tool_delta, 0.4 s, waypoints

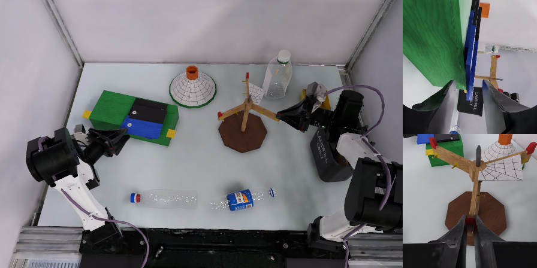R 244 783 536, -90 11 42, 42 0 91, 9. L -278 895 538, 48 12 87, 3 -99 12, 29. Camera 983, -1 86 51, 100 1 0

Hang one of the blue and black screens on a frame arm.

R500500500500500500491 L501502500500500501501
